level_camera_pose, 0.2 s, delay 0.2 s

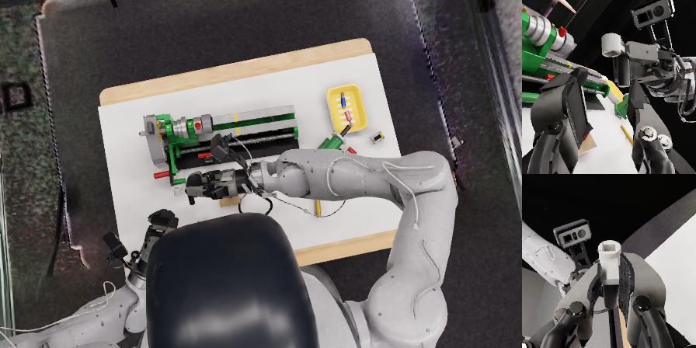R -163 1157 138, -99 6 -14, -4 79 62, 14. L -212 1183 72, 38 -28 88, 57 -68 -46, 30. Camera 1361, 0 99 15, 100 0 0
R459789284401506486496579562014 L447796268538472588557432454030

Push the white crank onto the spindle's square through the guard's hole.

R459789284401504485494578563000 L448795271538472588557432454030
